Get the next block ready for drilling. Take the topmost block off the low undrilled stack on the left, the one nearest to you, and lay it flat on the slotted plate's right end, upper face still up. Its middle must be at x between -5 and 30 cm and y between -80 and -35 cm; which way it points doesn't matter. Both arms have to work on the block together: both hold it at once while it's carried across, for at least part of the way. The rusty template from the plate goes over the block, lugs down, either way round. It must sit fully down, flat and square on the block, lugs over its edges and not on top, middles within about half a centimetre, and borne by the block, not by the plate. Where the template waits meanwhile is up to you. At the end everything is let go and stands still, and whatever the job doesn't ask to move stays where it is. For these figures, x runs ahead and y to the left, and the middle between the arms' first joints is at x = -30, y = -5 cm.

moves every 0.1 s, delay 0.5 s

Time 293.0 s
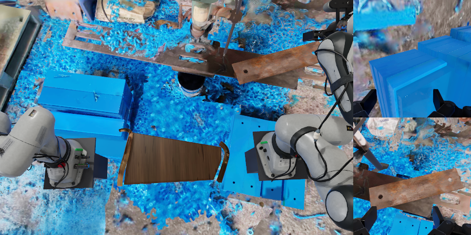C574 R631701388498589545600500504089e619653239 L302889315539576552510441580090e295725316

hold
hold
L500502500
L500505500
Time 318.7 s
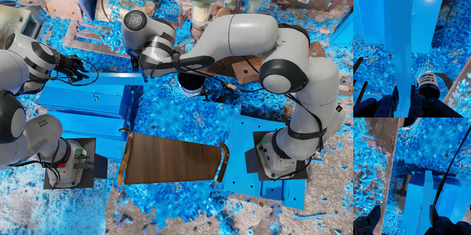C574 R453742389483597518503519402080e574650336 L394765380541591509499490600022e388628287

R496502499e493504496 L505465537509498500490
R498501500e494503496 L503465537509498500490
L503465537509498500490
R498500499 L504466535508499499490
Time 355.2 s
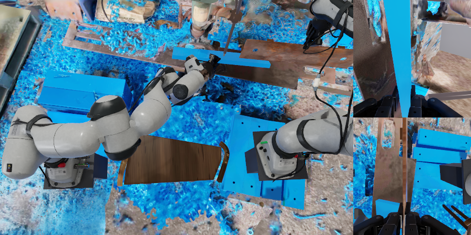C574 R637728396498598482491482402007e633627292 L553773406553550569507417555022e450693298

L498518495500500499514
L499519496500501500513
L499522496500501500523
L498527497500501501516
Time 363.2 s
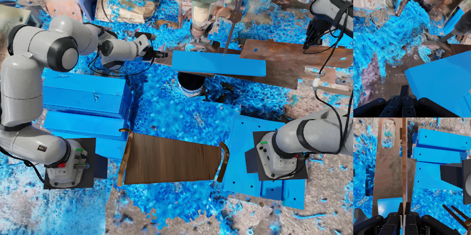C574 R637728396498598482491482402007e633627292 L487786420568567532573447456000e396668355

hold
hold
R499500500 L501506495
R498500501 L502512490
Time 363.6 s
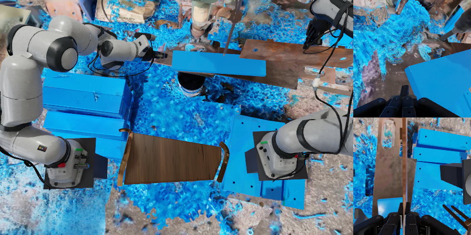C574 R637728396498598482491482402007e633627292 L486786419567567531573447456000e397667355

R498501501499499500493 L507512490
R497501502 L513509492e503508504
R497501502 L518505496e500509505
R497501503498500500493 L520504499
R497500503 L523504500
R497500504498500500493 L526504502
R497499504 L535505503501500496500
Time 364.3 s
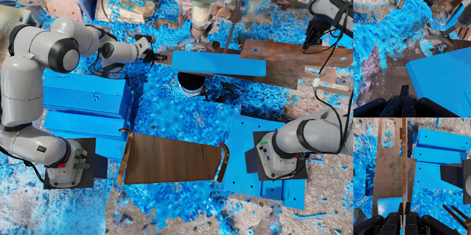C574 R637728396498598482491482402007e633627292 L487788417566568531574448457000e398667355

R496499503497500500493 L545505504502500495500e516523506
R497499503 L556506504502500495500e521528506
R497499502497500500493 L565507502502501494500
R498499501497500500493 L561508501502501493500
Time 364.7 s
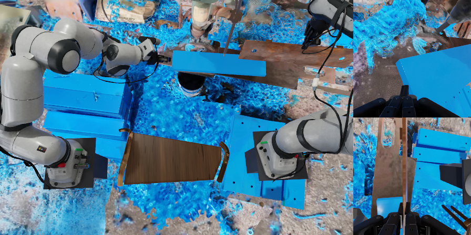C574 R636729396499598481492481402007e633627293 L492788415566568531574449456000e399667354

R498498500497500500493 L561511502502501493500
R498498499497500500493 L561512503502501493500
R498498499497500501493 L557514504502500494500
R498498499497500501493 L558515505502500494500
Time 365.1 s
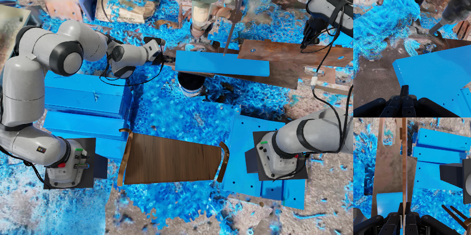C574 R635729397499598481492480402007e633627295 L501786414567567532573448456000e403669353

R497498498496499501493 L557515506502500494500e526543503
R498497498496499500493 L551515507502499495500
R498497498496499500493 L552516508502499495500
R498497498496500500493 L553515508502499495500
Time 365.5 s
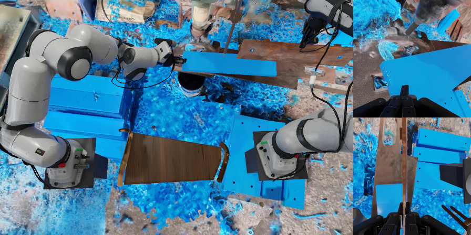C574 R634730398499598480492480402007e632627297 L513785412569565532571446455000e409672352

R498497497496500500493 L550516508502499495500
R498498497496500500493 L552516508502499495500
R498498496496500500493 L553515508502499494500
R498498496496500501493 L550516508502499495500
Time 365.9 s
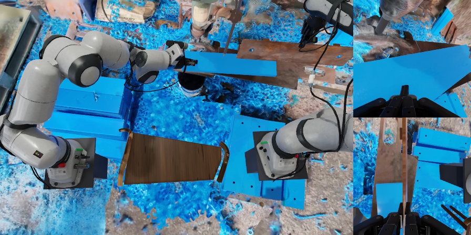C574 R634730399499598479493479402007e632627298 L529785410572562533569445453000e417678349

R498497496496500501493 L551516508502498495500
R498497497495500501493 L552516508502498495500
R499497496496500500493 L543516509502498495500
R498497497495500500493 L539516510503499495500
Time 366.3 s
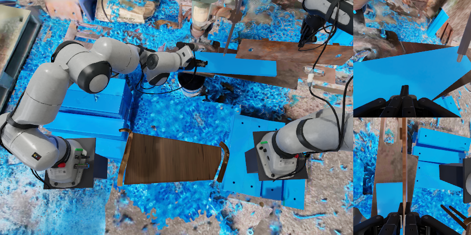C574 R633730399499598479494479402007e631626299 L543785408573560533567443453000e423685347

R498498497495500500493 L536516511503498495500
R498498497495500500493 L531516512502498496500
R498498497495500500493 L528516511502498496500
R498498496495499500493 L520516510502498497500
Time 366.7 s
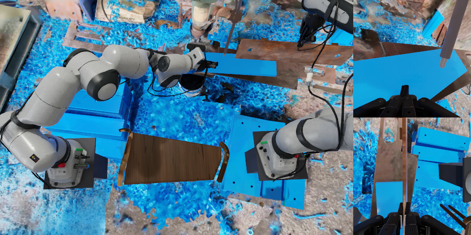C574 R632730399499598478494478403007e631626300 L555785407575558533566442452000e428692344

R497498496495499500493 L511516511501498497500
R498498496495500500493 L491514505500498500500
R498498495495500500493 L473511500498498503500
R498498495495500500493 L461509495497498506500
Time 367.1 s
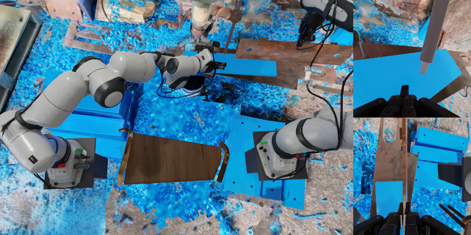C574 R632730400499597477494477403007e630626301 L565785406576556533564441451000e432699342

R499498495496500500493 L449506488496498509500
R500497494496500501493 L442503484495498511500
R500497494496500501493 L441501482494498510500
R501497493496500501493 L451500485495498508500
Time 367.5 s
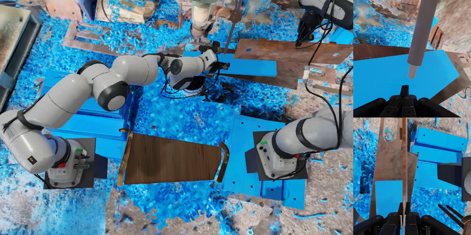C574 R631731401499597476495476403007e629626303 L568785406577554534564440451000e433701340

R501497493496501500493 L458498487495498506500
R502498494497501500493 L465498489496498505500
R502499496 L470500490496498504500
R502500499 L474501491496498503500
